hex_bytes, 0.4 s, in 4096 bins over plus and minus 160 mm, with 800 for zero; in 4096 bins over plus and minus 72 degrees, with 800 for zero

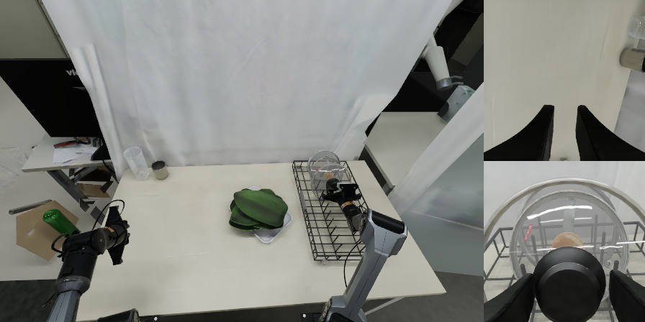R 450 796 625, -2 24 97, 100 0 2, 61. L -359 676 334, -12 81 57, -16 -58 80, 19. Camera 913, 2 72 70, 100 -3 0

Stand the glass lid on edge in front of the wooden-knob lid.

8867E267A7FE7F67EE61D800800800800800800CF8
